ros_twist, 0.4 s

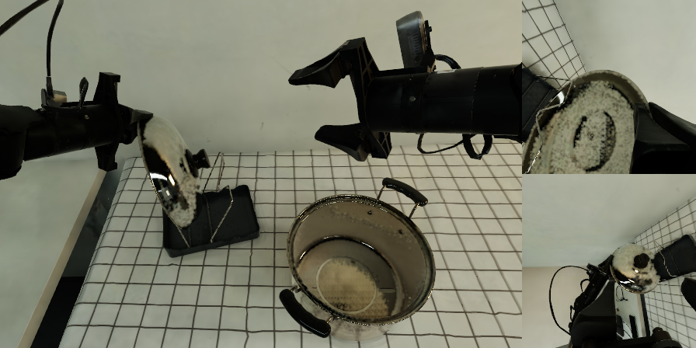R 349 -44 350, 54 76 -37, -9 -39 -92, 80. L 450 225 268, 79 -37 -49, 42 -24 87, 8. Camera 26 10 579, 68 4 -73, 0 -100 -5

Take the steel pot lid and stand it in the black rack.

right_twist: {linear: {x: 0.000, y: 0.000, z: 0.000}, angular: {x: 0.00, y: 0.00, z: 0.00}}
right_gripper: {position: 0.080}
left_twist: {linear: {x: 0.004, y: 0.010, z: -0.079}, angular: {x: -0.03, y: 0.05, z: -0.02}}
left_gripper: {position: 0.000}
